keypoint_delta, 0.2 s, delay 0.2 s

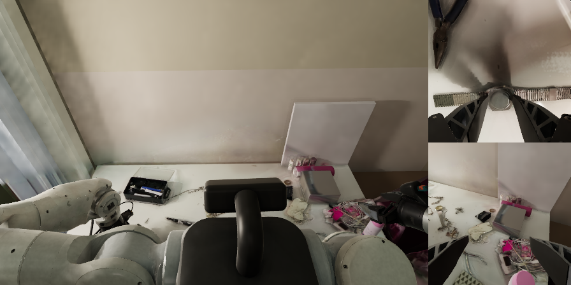R 445 631 446, -31 58 75, 92 -1 38, 80. L -338 856 454, -2 100 -2, -59 -2 -81, 31. Camera 876, -1 67 75, 100 1 0

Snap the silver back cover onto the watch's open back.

L500499498493501493507501514
